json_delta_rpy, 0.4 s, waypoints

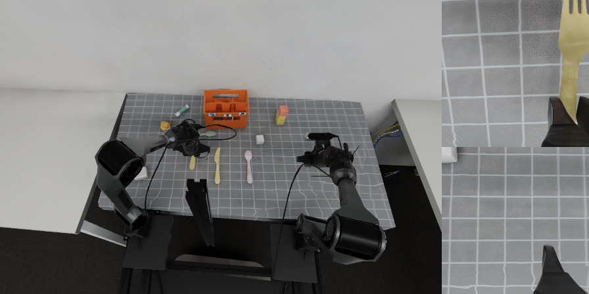R 252 -324 139, 42 1 -91, 5 -100 1, 34. L 280 132 68, 16 1 -99, 0 -100 -1, 15. Camera -165 -7 941, 49 3 -87, 7 -100 1

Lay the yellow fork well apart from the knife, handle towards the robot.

{"right": {"position": {"x": 0.2, "y": -0.1, "z": 0.0}, "rotation": {"roll": -0.1, "pitch": 0.1, "yaw": 0.0}, "grip": 0.33}, "left": {"position": {"x": -19.3, "y": 53.8, "z": -7.0}, "rotation": {"roll": -0.5, "pitch": -0.5, "yaw": 1.2}, "grip": 0.00}}
